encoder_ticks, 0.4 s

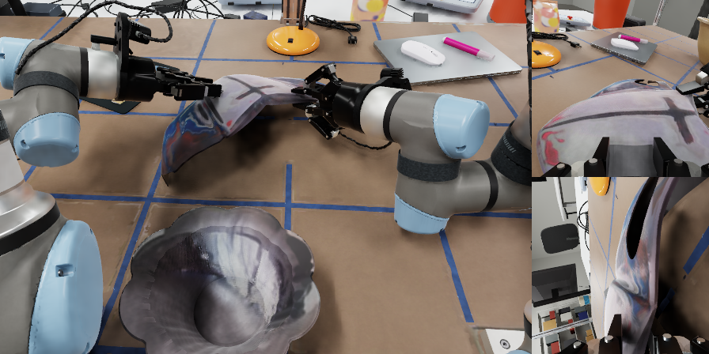R joints 99 -45 134 -245 -57 84, 506 -14 87, 67 66 -34, -33 -15 -93, 22. L joints -71 -119 -140 6 23 55, 514 152 97, 43 -82 -37, -81 -53 24, 39. Camera -68 11 481, 68 5 -73, 6 -100 -1
3172,1531,3571,-744,1404,3004,22,1242,698,454,2114,2314,2679,39

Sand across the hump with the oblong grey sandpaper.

3172,1531,3571,-744,1404,3004,0,1196,687,486,2178,2356,2586,0
